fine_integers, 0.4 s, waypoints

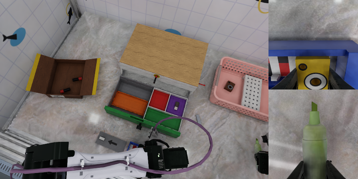R 321 -432 65, 30 -1 -96, 26 -96 9, 24. L 176 -46 40, 7 -1 -100, 0 -100 1, 33. Camera 144 0 753, 36 14 -92, 35 -94 0
32108,-43164,6510,30226,4272,4534,2400,17575,-4636,4037,31253,-40,1147,3330

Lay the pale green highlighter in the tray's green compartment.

32448,-43337,8029,29891,4262,5116,1293,17575,-4636,4037,31253,-40,1147,2160
